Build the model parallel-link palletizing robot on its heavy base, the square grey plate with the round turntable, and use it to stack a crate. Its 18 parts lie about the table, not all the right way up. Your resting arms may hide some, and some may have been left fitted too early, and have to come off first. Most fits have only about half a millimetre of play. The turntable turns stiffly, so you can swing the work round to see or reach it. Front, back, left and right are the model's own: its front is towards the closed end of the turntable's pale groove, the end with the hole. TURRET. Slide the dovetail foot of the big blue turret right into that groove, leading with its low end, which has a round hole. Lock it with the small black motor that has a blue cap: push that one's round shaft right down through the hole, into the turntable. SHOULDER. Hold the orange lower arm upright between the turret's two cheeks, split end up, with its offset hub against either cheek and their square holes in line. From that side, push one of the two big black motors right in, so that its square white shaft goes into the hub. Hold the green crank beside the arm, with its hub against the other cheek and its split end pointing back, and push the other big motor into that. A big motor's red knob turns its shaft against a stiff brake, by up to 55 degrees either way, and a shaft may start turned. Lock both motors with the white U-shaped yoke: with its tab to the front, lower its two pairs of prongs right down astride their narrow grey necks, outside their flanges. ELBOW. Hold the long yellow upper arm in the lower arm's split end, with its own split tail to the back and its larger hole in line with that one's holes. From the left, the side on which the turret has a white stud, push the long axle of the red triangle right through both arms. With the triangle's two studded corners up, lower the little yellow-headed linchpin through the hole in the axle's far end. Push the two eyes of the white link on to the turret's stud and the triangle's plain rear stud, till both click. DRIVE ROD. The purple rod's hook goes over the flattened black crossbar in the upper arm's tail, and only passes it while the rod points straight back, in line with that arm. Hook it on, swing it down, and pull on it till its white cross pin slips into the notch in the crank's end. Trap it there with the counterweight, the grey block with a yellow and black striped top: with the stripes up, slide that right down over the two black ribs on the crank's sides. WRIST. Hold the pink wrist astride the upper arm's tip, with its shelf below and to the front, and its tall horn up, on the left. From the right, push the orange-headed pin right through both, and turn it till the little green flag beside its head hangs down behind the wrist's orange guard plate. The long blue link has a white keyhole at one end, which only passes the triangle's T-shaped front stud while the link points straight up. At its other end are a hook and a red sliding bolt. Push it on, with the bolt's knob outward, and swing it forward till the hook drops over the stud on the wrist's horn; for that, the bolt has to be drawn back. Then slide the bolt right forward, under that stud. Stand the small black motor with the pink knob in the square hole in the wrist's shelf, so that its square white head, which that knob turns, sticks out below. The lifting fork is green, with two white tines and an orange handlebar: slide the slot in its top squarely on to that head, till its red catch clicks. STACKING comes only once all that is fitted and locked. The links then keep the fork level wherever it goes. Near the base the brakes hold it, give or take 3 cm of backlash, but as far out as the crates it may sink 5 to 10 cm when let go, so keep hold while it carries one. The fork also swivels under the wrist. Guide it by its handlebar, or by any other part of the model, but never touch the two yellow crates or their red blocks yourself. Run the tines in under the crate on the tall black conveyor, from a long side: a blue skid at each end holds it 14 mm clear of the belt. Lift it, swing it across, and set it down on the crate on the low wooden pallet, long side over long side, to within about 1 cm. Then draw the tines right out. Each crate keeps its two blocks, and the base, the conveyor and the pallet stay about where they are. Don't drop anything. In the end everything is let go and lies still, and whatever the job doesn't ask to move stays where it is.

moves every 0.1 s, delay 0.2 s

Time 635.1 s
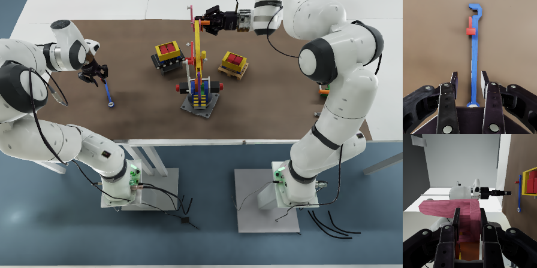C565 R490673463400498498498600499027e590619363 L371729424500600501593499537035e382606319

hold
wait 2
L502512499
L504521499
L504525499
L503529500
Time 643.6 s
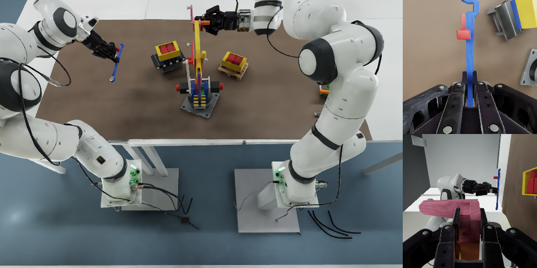C565 R489673463400498498498600499027e590619363 L400703438547588503588454485009e377607322

L541468541514520485491
L541468541515519486491
L541466535517518486491
L542464530518517486491
L543462518519516485491
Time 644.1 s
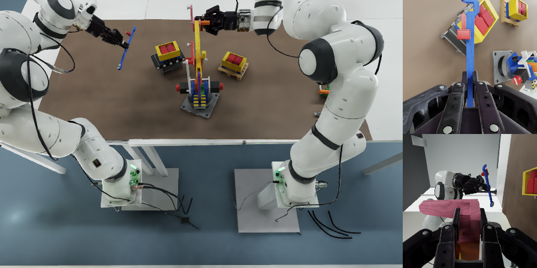C565 R489673463400498498498600499027e590619363 L414690446566575501568440458009e380607329

L543460508520516484491
L541459497521515483491
L542456487522514481491e464507478
L543452479523513479491e453511469
L543451473524512477491
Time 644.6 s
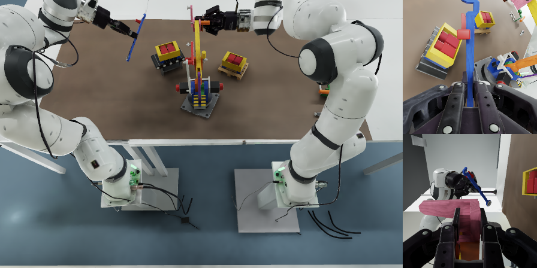C565 R489673463400498498498600499027e590619363 L427678448578563500548441435009e380607330

L543452470524511476491
L543453469525510476491
L542454469525508476491
L542455470525507477491
L541456471525506477491
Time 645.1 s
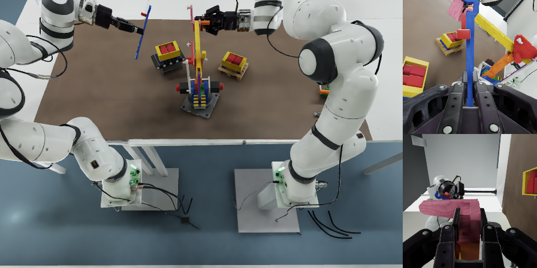C565 R489673463400498498498600499027e590619363 L439664437589545500524452416009e366611320

L540456471525505477491
L539457472525504477491
L538457471524503478491
L538458472524502478491
L538459474523501479491
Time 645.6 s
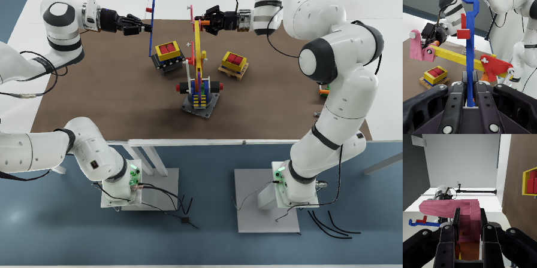C565 R489673463400498498498600499027e590619363 L452650425597523500506475403009e354618311

L535466480518499482491
L531474486513498486491
L525481492509498490491
L519486498506498492491
L516489503504498494491
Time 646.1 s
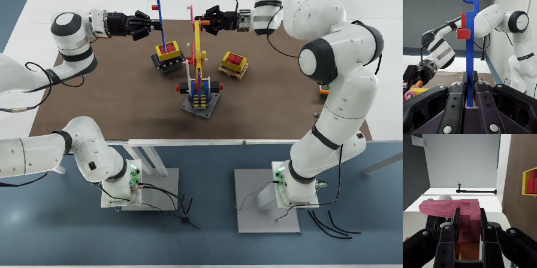C565 R489673463400498498498600499027e590619363 L464639415600505500500496400009e345625308

L516492506503497495491
L516493506502497495491
L516494507502497496491
L516495507501497496491
L516496508501497496491
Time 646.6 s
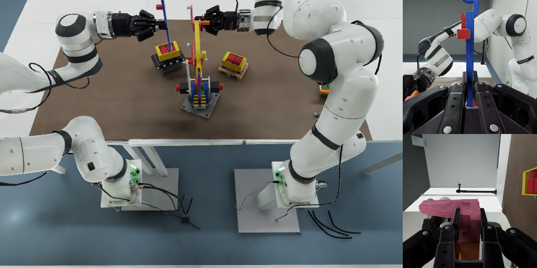C565 R489673463400498498498600499027e590619363 L469636413600502499499499400009e344626310

L516496508501497497491
L513497508502497497491
L511498509502497497491
L508498510502497497491
L508499510501497497491
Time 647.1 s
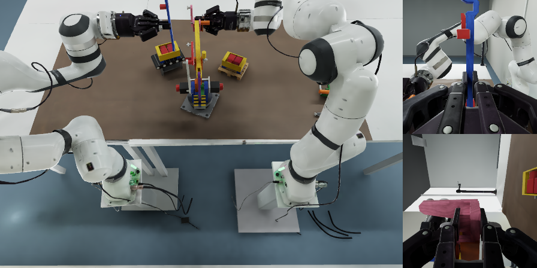C565 R489673463400498498498600499027e590619363 L472636412600501499499499400009e344626311

L507499510501497498491
L507499510501497498491
L507499509
L506500507
L503501505
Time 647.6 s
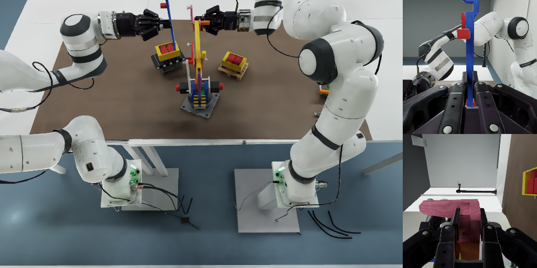C565 R489673463400498498498600499027e590619363 L472635413600500501501500400009e343626312

L501502505
L499502505
L499501504
L500500503
L500498502
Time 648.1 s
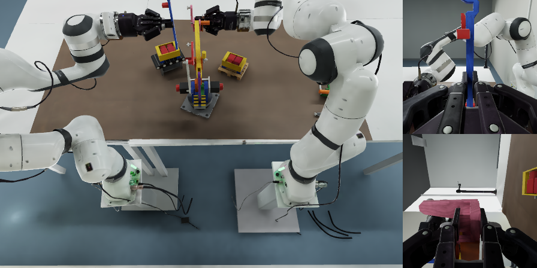C565 R489673463400498498498600499027e590619363 L474635414600499502502501400009e343626314

L500498501
hold
hold
hold
hold
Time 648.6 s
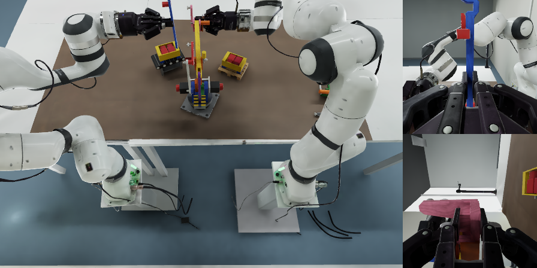C565 R489673463400498498498600499027e590619363 L473635415600499502502501400009e344625314

hold
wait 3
L502500500
L505501500
L507501500
L509501501
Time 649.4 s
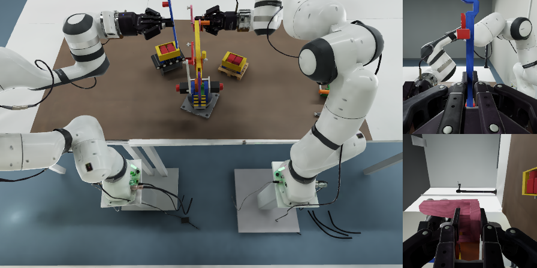C565 R489673463400498498498600499027e590619363 L474635415600499502502501400009e344625314

L512501501500500501491
L512501501
L513501501
L513501502501499502491
L512501502
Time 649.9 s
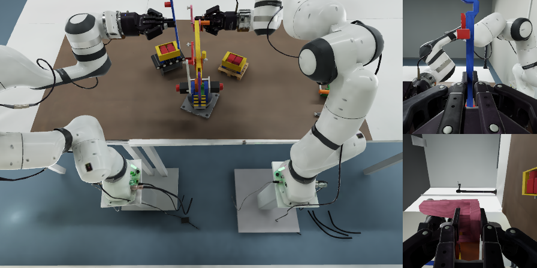C565 R489673463400498498498600499027e590619363 L476635415600499501501499400009e345624315

L511500503
L511500503
L510500503
L509500503
L508500503
